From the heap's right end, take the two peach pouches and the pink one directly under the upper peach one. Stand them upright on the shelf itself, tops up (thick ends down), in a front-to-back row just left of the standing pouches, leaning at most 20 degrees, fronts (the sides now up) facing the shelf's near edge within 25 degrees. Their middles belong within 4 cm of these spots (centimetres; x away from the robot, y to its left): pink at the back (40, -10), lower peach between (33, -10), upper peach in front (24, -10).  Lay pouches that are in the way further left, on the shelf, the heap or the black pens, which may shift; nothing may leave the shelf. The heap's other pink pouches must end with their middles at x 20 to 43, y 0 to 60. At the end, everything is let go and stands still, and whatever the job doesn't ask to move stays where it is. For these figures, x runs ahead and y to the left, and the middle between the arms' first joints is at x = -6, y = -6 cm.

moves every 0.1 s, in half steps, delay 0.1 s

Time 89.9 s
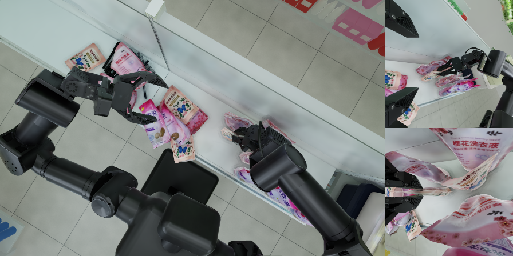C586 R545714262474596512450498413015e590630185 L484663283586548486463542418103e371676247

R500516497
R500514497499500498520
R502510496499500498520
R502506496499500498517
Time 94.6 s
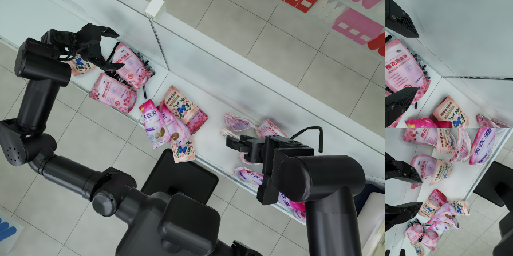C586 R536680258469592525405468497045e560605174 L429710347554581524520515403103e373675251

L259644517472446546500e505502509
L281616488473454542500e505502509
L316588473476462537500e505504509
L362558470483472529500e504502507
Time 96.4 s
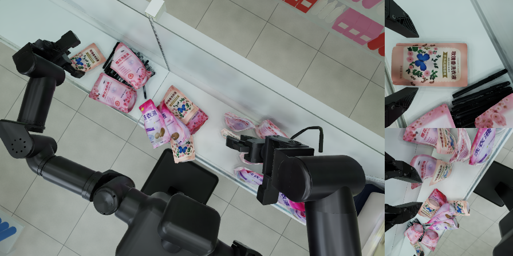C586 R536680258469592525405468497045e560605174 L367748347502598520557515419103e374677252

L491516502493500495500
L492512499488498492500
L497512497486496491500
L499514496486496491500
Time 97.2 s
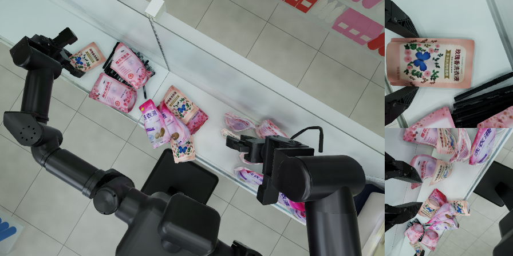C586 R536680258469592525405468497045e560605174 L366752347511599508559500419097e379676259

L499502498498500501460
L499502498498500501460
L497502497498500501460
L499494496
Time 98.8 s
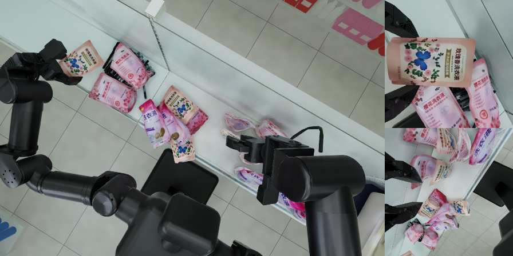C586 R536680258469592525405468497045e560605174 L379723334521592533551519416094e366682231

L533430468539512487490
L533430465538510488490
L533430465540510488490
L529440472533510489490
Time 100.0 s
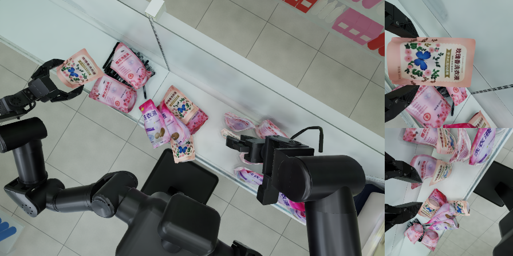C586 R536680258469592525405468497045e560605174 L390703323538569562544546423094e367699208

hold
hold
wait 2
L510500505500502500490e500498503
L539498514504510502490e496492511
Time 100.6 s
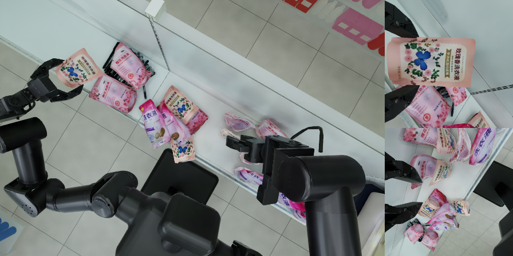C586 R536680258469592525405468497045e560605174 L390703324538568563544546423094e367699209

L582498526507520505490e493484522
L626502531508532503490e491474538
L667506529510540502490e490466549
L699514517510546499490e491462559
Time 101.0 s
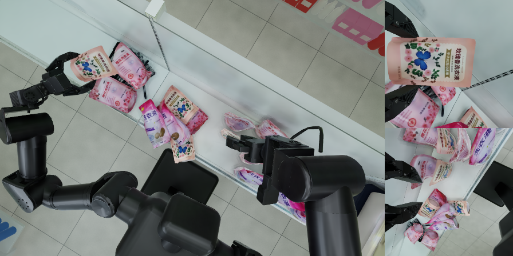C586 R536680258469592525405468497045e560605174 L408701329547564561532552421094e366695214

L730522495507550496490e494458569
L747530466504552489490e501456577
L758536430498554480490e506458580
L750540397490552474490e513460584
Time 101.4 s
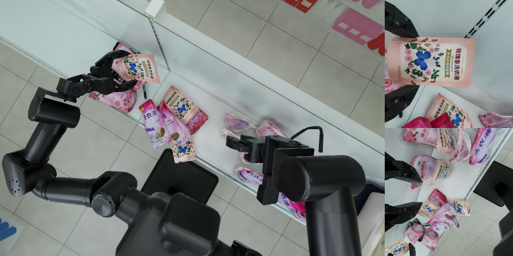C586 R536680258469592525405468497045e560605174 L455703327570555546509557418094e366688227

L734542366482546471490e520464586
L709540347474540470490e527468585
L680536336465534469490e534476584
L648532338459524472490e538482579
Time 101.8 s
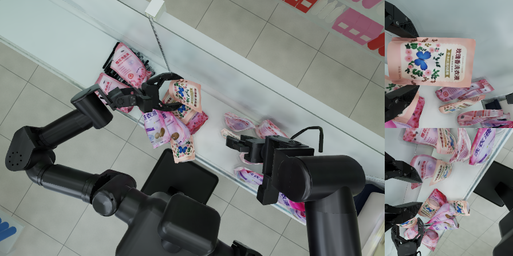C586 R536680258469592525405468497045e560605174 L500707302590539517497546411094e370681243

L619528347455516476490e541488573
L591528361453510483490e543492566
L568528381454506487490e540498558
L550528400458502492490e537502548
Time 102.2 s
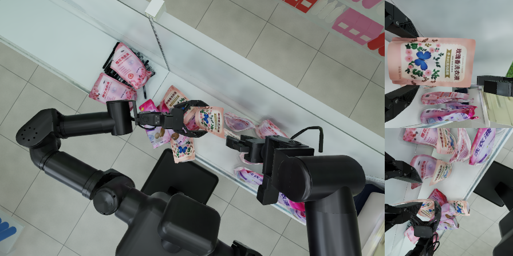C586 R536680258469592525405468497045e560605174 L523711275597525500495519402094e378679257

L533528420463500498490e532502539
L522520440473500500490e524502527
L513508467486500499490e515500517
L505504482494502500490e507500508
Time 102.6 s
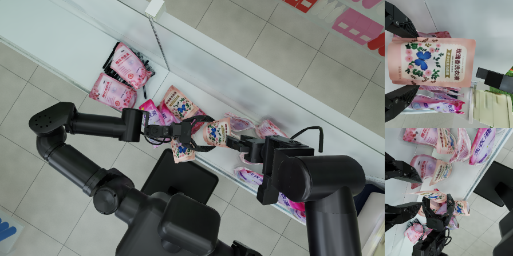C586 R536680258469592525405468497045e560605174 L530715262598522496497497400094e383679264

L501504492
hold
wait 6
L505482496
L511466491
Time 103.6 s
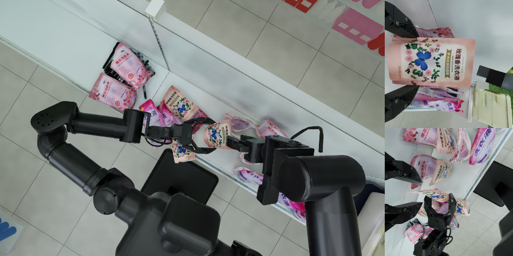C586 R536680258469592525405468497045e560605174 L530715260597522495496495400094e384679265

L513452491
L513452491500498500490
L513452491
L514452488
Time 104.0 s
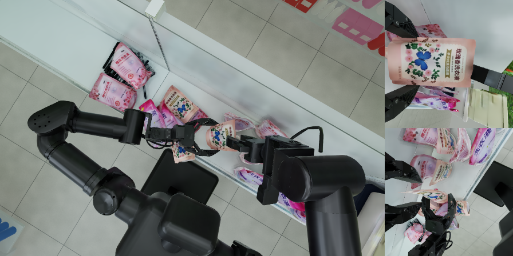C586 R536680258469592525405468497045e560605174 L532707258597523496497493400094e385677266

L509470495
L504488499
hold
hold
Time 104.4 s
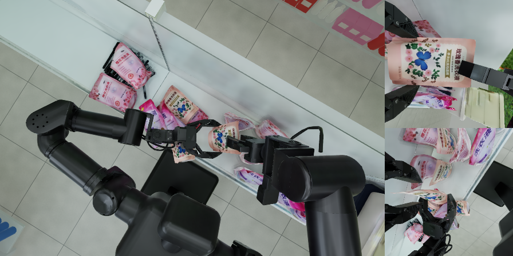C586 R536680258469592525405468497045e560605174 L534703257597522496497494400094e386675267

hold
R500500500500500500460
R500500500500500500460
R500500500500500500465
R500500500500500500484
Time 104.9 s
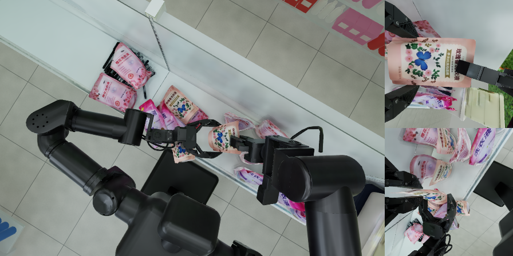C586 R537680258469592525405469497013e560605174 L534703257597522496497494400094e386675267

R497498500498500501492
R497498500498500501492
R497500500500500503492
hold
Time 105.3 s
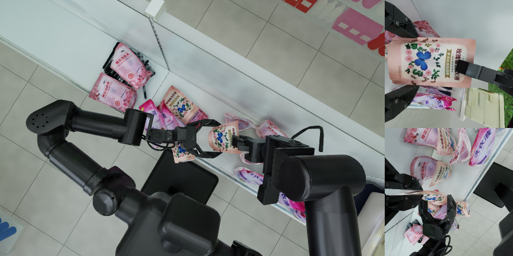C586 R537680258470592525405469498009e560605175 L534702257597522496497495400094e386675267

hold
hold
hold
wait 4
L500500500500500500514
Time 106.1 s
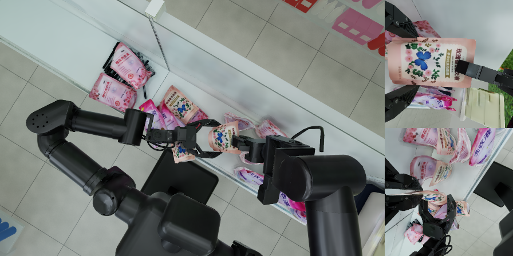C586 R537680258469592525405469498009e560605175 L534703257597522496497494400094e386675267

L500500500500500500510
L500500500500500500509
R506500500
R506500500
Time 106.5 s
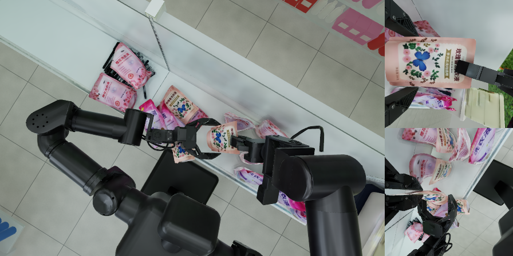C586 R536680257468591525406467498009e560605175 L534703257597522496497494400103e386675267

hold
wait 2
L490498501
L477494501
L473492503
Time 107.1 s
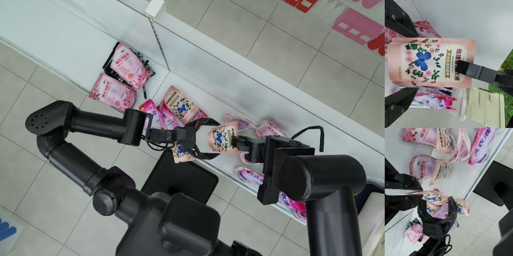C586 R537680257468592525405468498009e560605175 L533703257597522496497494400103e384676266

L473490505
L471482504
L469470504
L454450503
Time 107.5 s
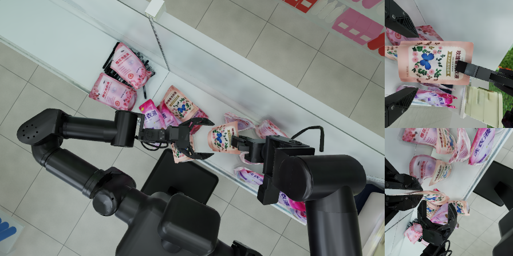C586 R537680257468592525405468498009e560605175 L527701257597523495497494400103e378678258

L442434506
L461450510505496496500
L488476511505496496500
hold
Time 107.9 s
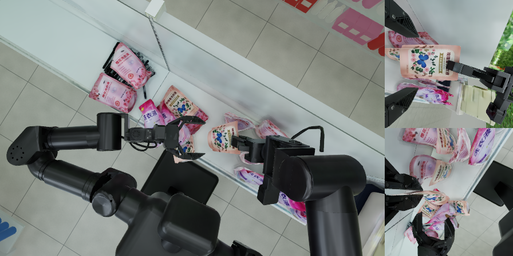C586 R537680257468592525405468498009e560605174 L519692258597522496497494400103e371681247

hold
hold
R498506491502494496492
R495512483505486490492
R490516477508480491492
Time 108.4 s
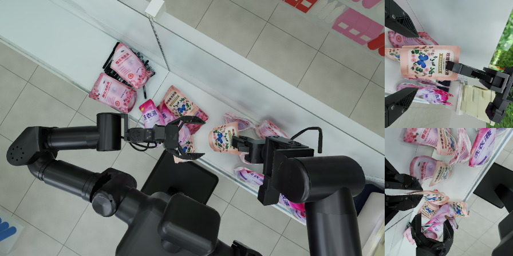C586 R537680257470592525405471495009e561605173 L519692258597522496497494400103e371681246

R489516475508478491492e535508477
R489516475506478492492e535510480
R489518478506478492492
R489522478506478492492
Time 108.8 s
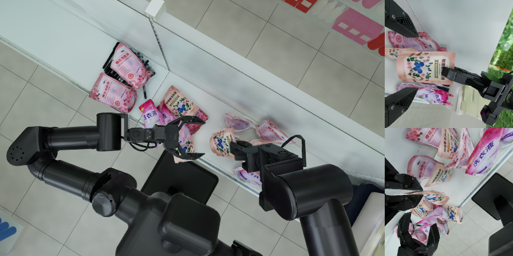C586 R537683252474593526404479479009e567606168 L519692258597522496497494400103e371681246

R489522478506478492492
R489522478506478492492
R489524478506478492492
R490524480506480492492
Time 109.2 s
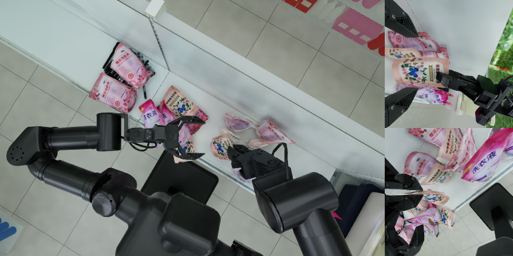C586 R536687249477593528408488464009e571608165 L519692258597522496497494400103e371681246

R493526480505478490492
R494528481505478490492
R491528484506480492492
R492530485506478492492
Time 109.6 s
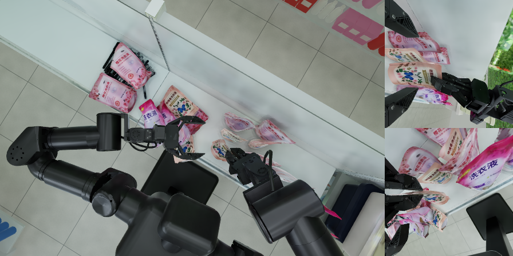C586 R535692245480594529413497450009e575610163 L519692258597522496497494400103e371681246

R495530486506478489492
R495530486505480490492
R496530490506478492492
R496532493506478492492
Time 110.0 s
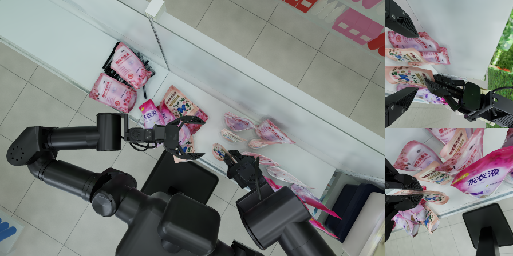C586 R535697244483593531422506438009e579612161 L519692258597522496497494400103e371681246

R494532490505480490492
R496532493505478490492
R499532496506478489492
R498532494506480492492
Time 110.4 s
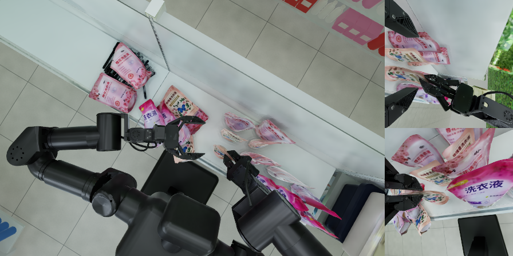C586 R535703243485593534433516428009e582615162 L519692258597522496497494400103e371681246

R499532496505478490492
R500534500505478490493
R497534500505480490492
R497534497502488496492
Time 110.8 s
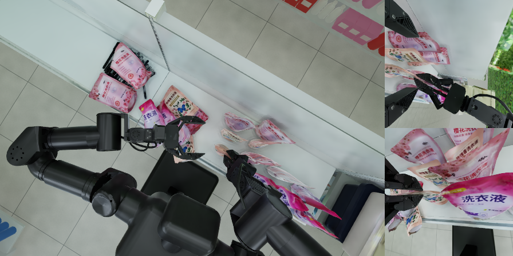C586 R536708244487592537446524420009e585617163 L519692258597522496497494400103e371681246

R497532497
R499534496
R502528493
R502524493
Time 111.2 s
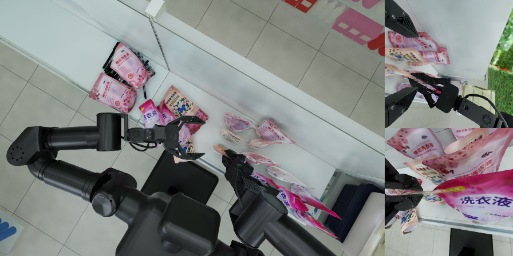C586 R535713244487592537449526418009e587619165 L519692258597522496497494400103e371681246

R503520497
R503518497497500500527
R502512496497500500526
R502508496497500500522
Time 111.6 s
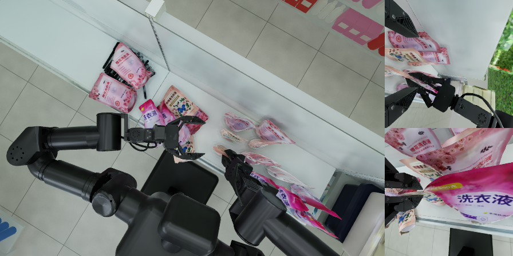C586 R535715244486592537449526418019e587619166 L519692258597522496497494400103e371681246

R502508496497500500509
R502508496
R502508496
R502506496
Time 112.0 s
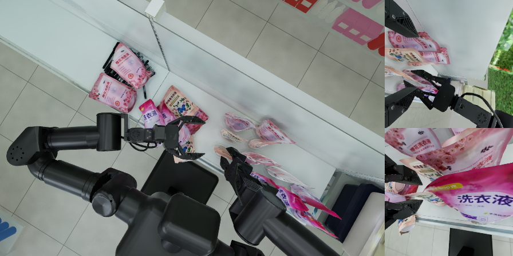C586 R535716244486592537449525418034e587619166 L519692258597522496497494400103e371681246

R500504497
R503494495
R503484492
R507462486
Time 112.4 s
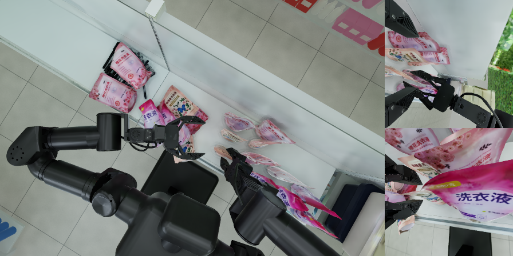C586 R536716242486592535449524417034e587619165 L519692258597522496497494400103e371681246

R505442482
R511422488506500500540
R514410495506500500540
R517406504504500499540
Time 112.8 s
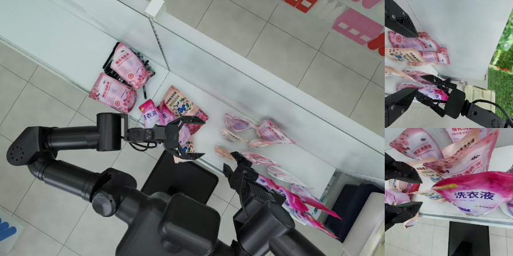C586 R538705238486593534449523417052e587618158 L519692258597522496497494400103e371681246

R518406508504500499540
R515420508506500500531
R512434508506500500520
R504462505504500499508
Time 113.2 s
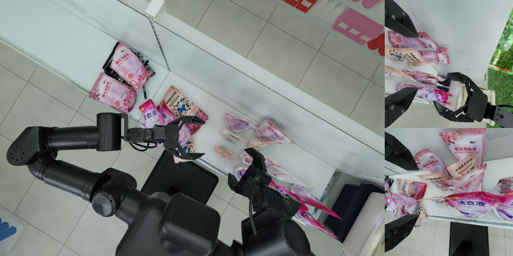C586 R542690239486593535449524418099e586618152 L519692258597522496497494400103e371681246

R498482504
R498494501
R498494501
R498494501
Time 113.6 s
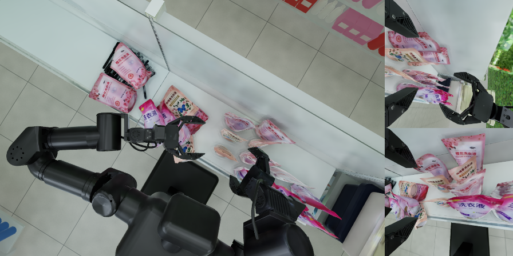C586 R542687239486592536448525418103e586617151 L519692258597522496497494400103e371681246

R498494501
hold
hold
hold
hold
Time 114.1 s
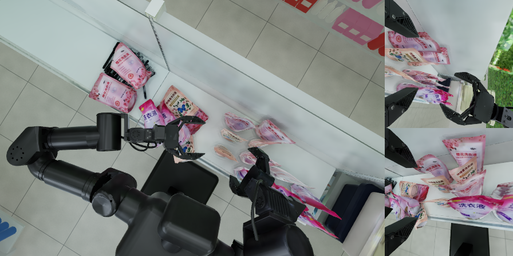C586 R542687239486592537449525418103e586617151 L519692258597522496497494400103e371681246

hold
hold
hold
hold
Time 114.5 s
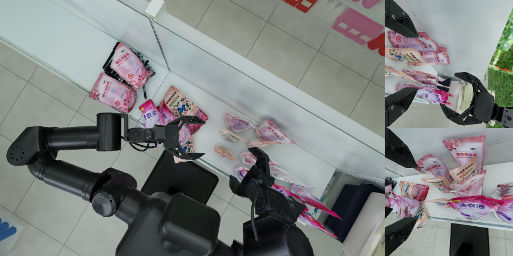C586 R542686239486592537449525418103e586617151 L519692258597522496497494400103e371681246

hold
hold
hold
hold
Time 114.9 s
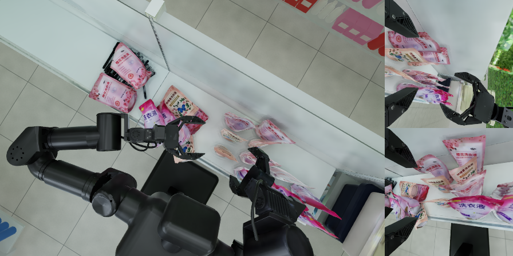C586 R542686239486592537449525418103e586617151 L519692258597522496497494400103e371681246

hold
hold
hold
hold
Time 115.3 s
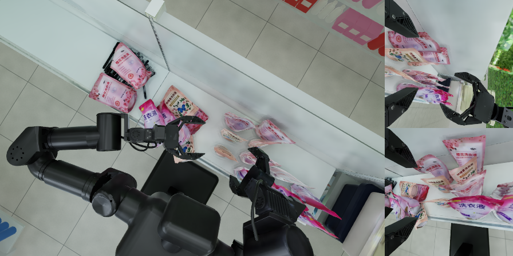C586 R542686239486592537449525418103e586617151 L519692258597522496497494400103e371681246

done
